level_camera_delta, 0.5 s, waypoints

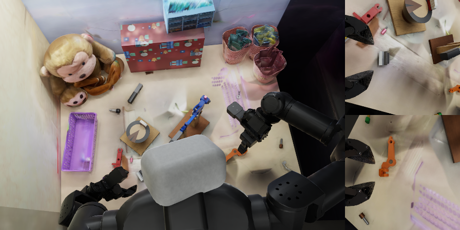R 294 1184 300, 8 99 -10, 78 0 62, 41. L -194 1212 173, 45 83 34, 56 3 -83, 59. Camera 1266, -2 93 35, 100 2 0

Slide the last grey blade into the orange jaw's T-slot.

R502550497500500500501 L526540517502501498501
